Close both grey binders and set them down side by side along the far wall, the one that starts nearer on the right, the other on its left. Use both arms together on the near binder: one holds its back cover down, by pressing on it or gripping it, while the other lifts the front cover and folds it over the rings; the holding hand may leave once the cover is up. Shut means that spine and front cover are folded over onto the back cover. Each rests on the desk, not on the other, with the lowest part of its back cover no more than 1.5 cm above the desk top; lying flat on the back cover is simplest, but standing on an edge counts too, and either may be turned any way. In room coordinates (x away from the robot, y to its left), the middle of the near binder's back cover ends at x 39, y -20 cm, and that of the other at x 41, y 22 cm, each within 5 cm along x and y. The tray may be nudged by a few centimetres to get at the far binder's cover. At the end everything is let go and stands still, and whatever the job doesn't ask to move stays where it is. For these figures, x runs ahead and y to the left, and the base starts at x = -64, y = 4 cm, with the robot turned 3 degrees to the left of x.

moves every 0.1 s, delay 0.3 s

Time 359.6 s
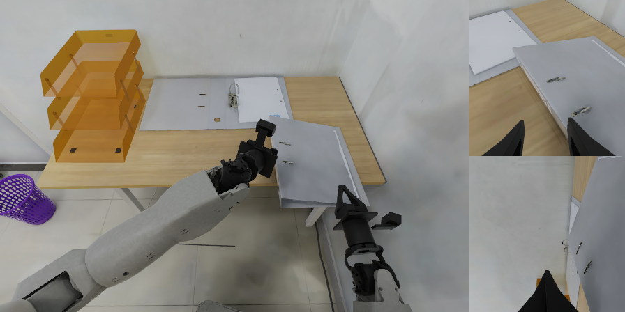C553 R569634327497500600499600500000e562645164 L522632356544548576587500450038e410635259 E516555

B512516498
B512516498
B512516498
B511516498
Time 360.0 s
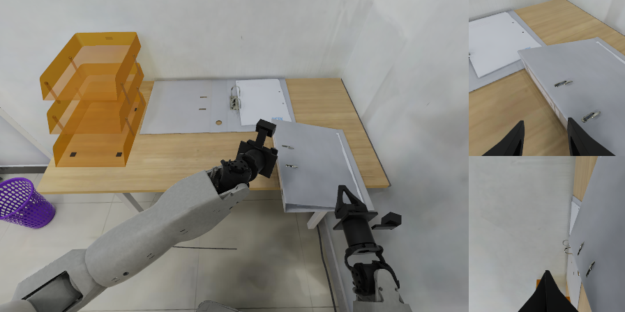C553 R568638326498500600499600500000e560649163 L521636356544548576586500450038e409639259 E516555

B511516498
B511516498
B512516497
B512516498
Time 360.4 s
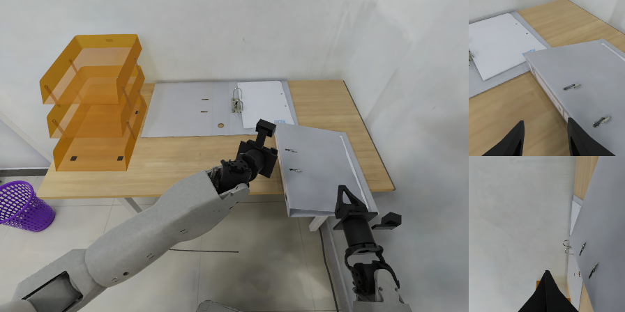C554 R569636325498500600499600500000e560646162 L522633355544548576586500450038e409637258 E516555

B512516498
B512516498
B512516498
B512516498
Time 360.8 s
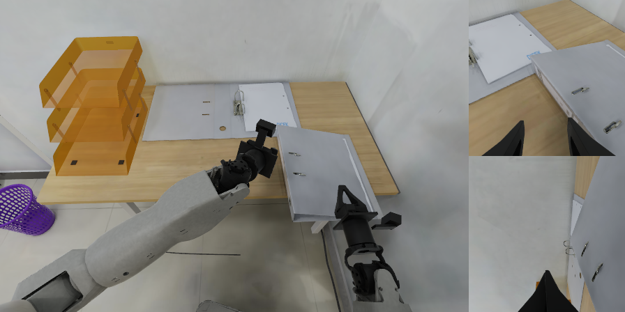C555 R568636322496500600499600500000e563647160 L521634351543548577588500452038e410637252 E516555

B512516498
B511516497
B511516497
B511516497
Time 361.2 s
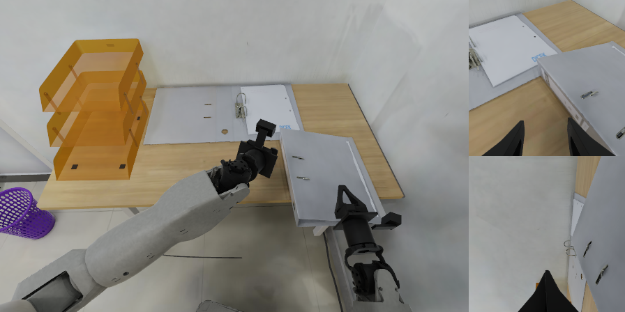C555 R569638323498500600499600500000e561648160 L523636353544548576586500449038e410639257 E516555

B512516498
B512516498
B512516498
B512516498
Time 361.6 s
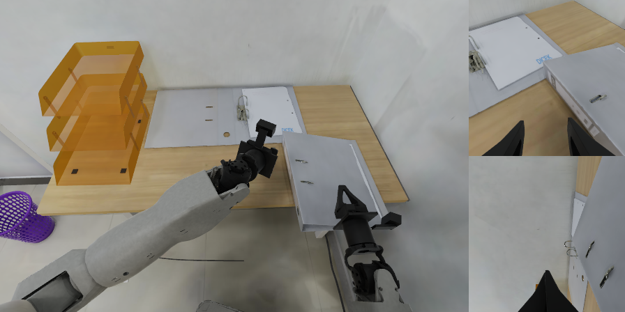C555 R567637326498500600499600500000e559648163 L520635356544548576586500450038e408639259 E516555

B512516498
B512516498
B511516498
B511516498
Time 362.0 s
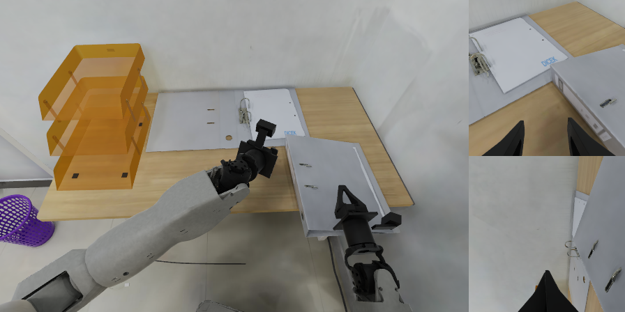C554 R567636325498500600499600500000e559647163 L521634355544548576586500449038e408637259 E516555

B511516497
B509512498
B506508499
B503504500
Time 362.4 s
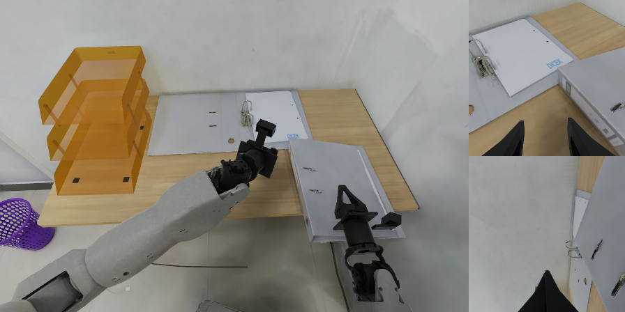C554 R567638322497500600499600500000e561648159 L521635351544548576587500451038e409639253 E516555

hold
hold
hold
R490499509498499496500 L490501505499497500500
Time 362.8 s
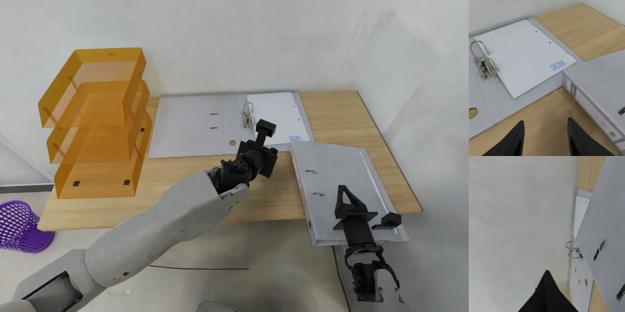C554 R570635325498500600499600500000e562646163 L524633355544548576586500450038e411636258 E516555

R481499518497498491500 L481503511498494500500
R470496530496496487500 L469505518498489499509
R467496536495496484500 L463511520497487499509
R465495539495496483500 L461514519496487500510
R465494539495496483500 L463513519496487500506
R466494540495496483500e495505549 L463511520496487499508
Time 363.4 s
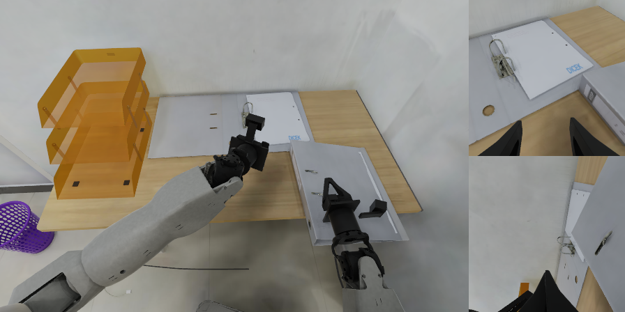C554 R560635332495506600514599494000e563648170 L515633361537548580591499459044e411637256 E516555

R465493540495496484500e491503550 L463511520496487499506
R463494539495496484500 L462511521497487500508e516510488
R461494539495495484500 L463511521497487499505e521511488
R464494540495495483500 L466513518496487499508
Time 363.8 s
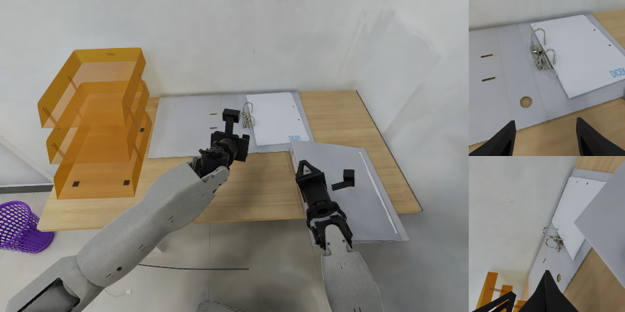C554 R546636347492517598539591487000e564651188 L499637369521552583597497477055e411638253 E516555

R464494540495495483500 L467514517495488499506
R467494539495495483500 L464511520496487499508
R466496538495495484500 L461509522497486499505e526509499
R474500534495494484500 L466510520497488499508e530510498
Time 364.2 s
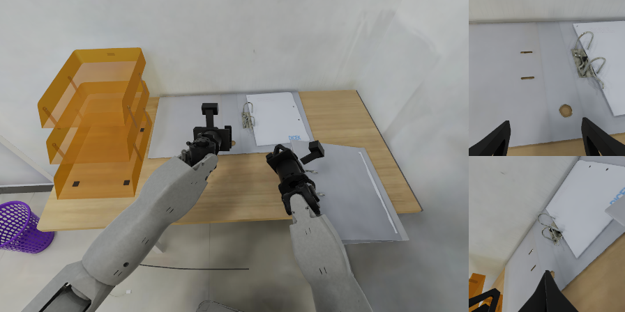C554 R530636361491529595560578482000e562651208 L483641378506554584600495496064e417641250 E516555

R481505529494492484500 L470512517496488498506
R490510524494491485500 L473515512496489498500
R498514522493491485500 L470513510497489499500
R500516520493491485500 L468514508496490499500e525506498
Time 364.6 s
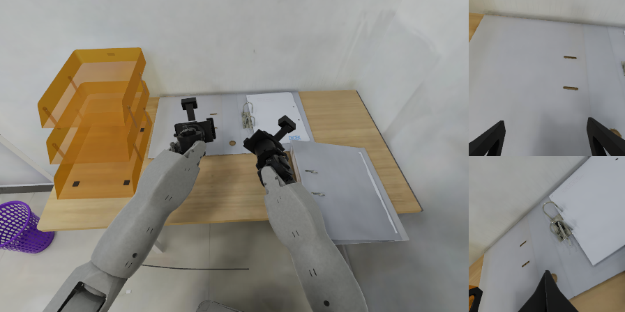C554 R516637375490539592578561483000e560647227 L467645387490558581599495515074e424644250 E516555

R500516520494491485500 L470516506496490498500e530507497
R499515519494490485500 L475519503496490497500
R499516519493490485500 L478521501495491497500
R501515520494490485500 L472517502496491498500e521503500
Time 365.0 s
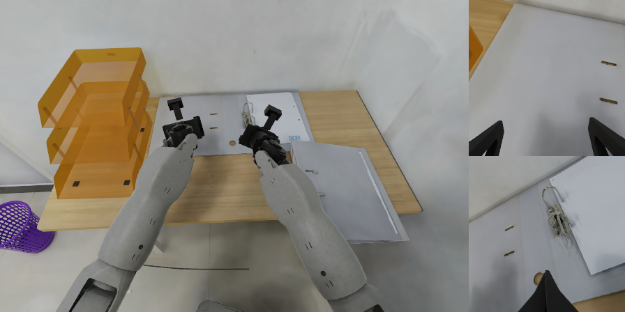C554 R513644382487550586590542489000e564643240 L452651391479562576595495531075e431646251 E516555

R500514520494490486500 L468513503497491498500e522502501
R500513518494492487500 L480512500498495498500
R501511517495493488500 L488511498
R500508514496493491500e511479526 L486506498499499500500e506500496
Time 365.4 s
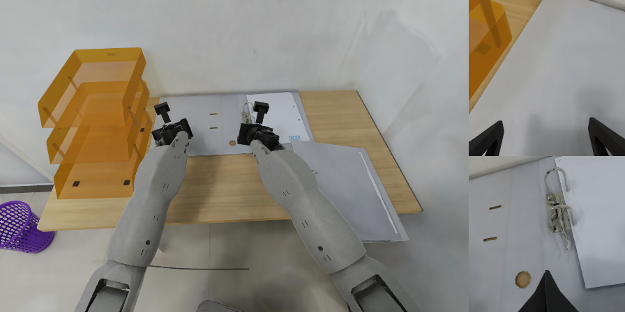C554 R511652389486561578598522501000e567637251 L440658392470566569590494544075e438647250 E516555

R498505511497494492500e512479524 L482505497e508501497
R503502511498496494500 L488504497
R507502510498498495500 L499505498
R504502506498499497500 L498504498
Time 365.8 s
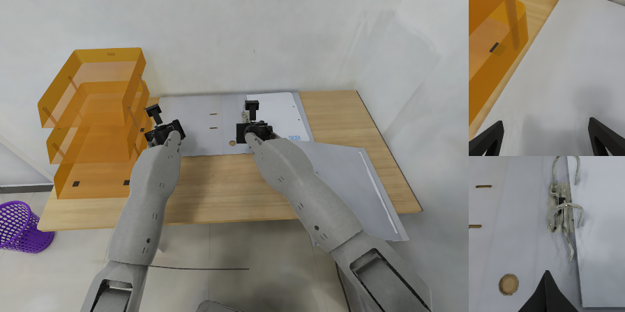C554 R509658394487569572599507511000e570630260 L433660392469567567588494547075e440648250 E516555

R501502503499499497500e509489510 L497503498e507500498
Re511489509 L498501499e510500499
R502498502
R509494506 L504502499
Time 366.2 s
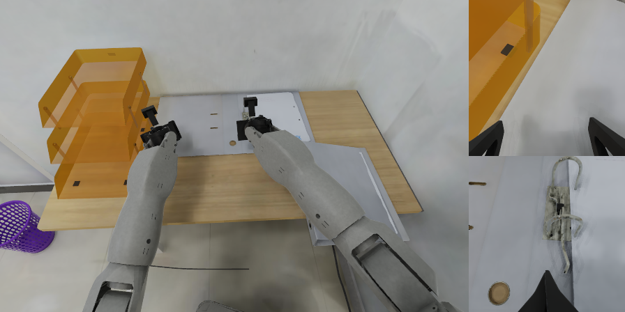C554 R511659397489571570599501514000e572626266 L431661392469567567588494547075e442648250 E516555

R506497503 L503501499
R503500501 L502501499
hold
hold
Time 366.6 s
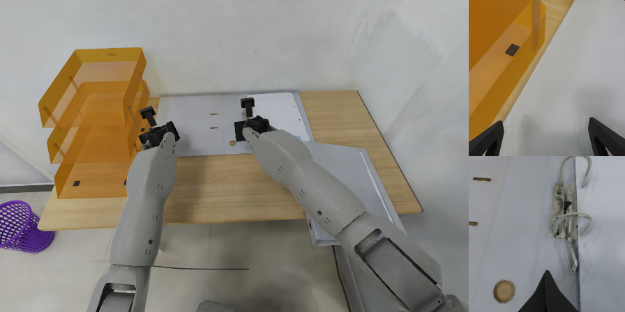C554 R509659397489571569599501515000e574624268 L430662391468567567588494548075e443648249 E516555

hold
hold
R502500500 L494505500
R504501500 L489511500
